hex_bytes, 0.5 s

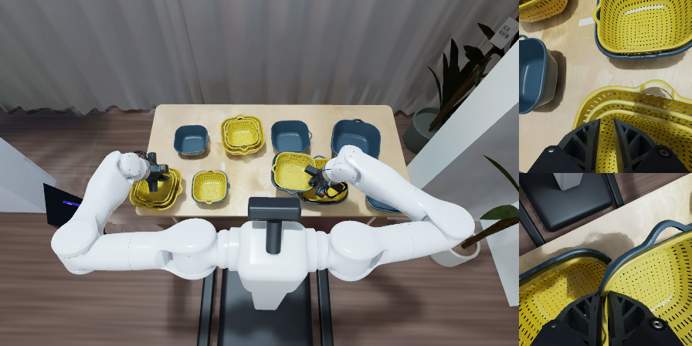R 206 1069 511, -28 95 14, -85 -31 43, 4. L -374 1116 573, 32 89 33, 9 31 -94, 12. Camera 1240, 0 89 46, 100 0 0

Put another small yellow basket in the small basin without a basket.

6305337177F084573BFFF750A386FC8277ED7B4DA8
